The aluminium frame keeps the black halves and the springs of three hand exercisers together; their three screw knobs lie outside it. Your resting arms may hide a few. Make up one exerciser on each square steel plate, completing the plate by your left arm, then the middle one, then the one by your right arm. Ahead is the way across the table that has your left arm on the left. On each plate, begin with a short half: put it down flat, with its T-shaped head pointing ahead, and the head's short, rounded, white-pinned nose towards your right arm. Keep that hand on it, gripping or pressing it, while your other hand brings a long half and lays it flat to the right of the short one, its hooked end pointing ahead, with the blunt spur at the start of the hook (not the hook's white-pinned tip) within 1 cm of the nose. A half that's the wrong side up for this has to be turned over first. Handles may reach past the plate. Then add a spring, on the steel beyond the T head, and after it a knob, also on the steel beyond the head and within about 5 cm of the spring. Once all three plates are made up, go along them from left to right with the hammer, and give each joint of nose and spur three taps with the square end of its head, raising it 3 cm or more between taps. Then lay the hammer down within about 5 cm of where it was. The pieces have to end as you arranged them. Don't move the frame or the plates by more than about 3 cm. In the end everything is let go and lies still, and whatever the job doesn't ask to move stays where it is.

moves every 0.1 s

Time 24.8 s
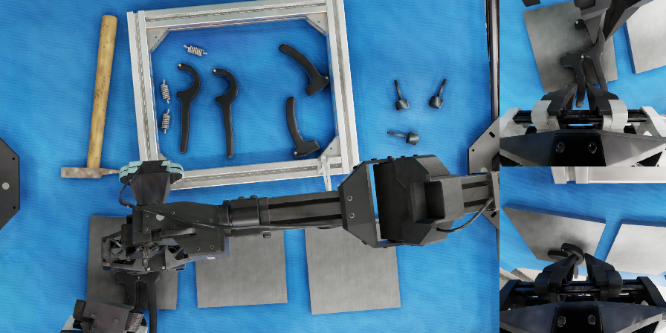C588 R463702221489592464599514506015 L452702202510591540597499478016

R502510500
R502509500
R502509500
R502509500
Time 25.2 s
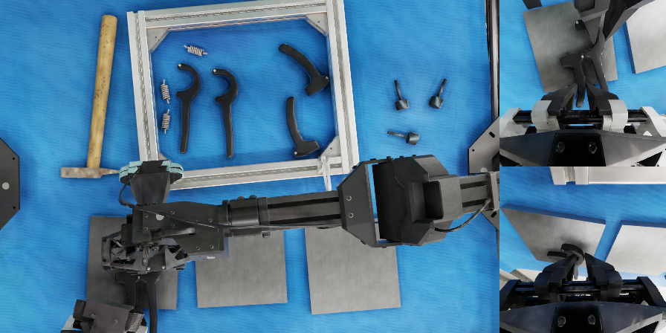C588 R463703221489593464599514506015 L452702202510591540597499478016

R501508501
R501506500
R501506500
R501504500
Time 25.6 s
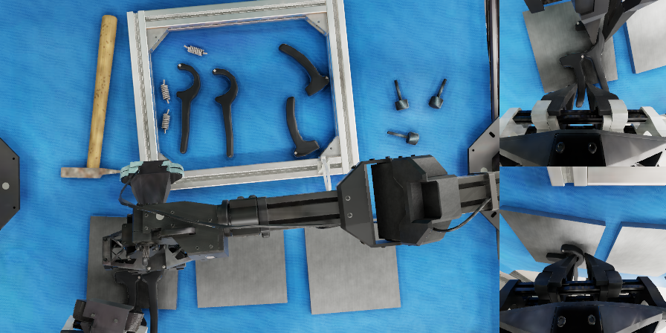C588 R463704221490593464599514506015 L452702202510591540597499478016

R501503500
R501504500
R501503500
R501502500
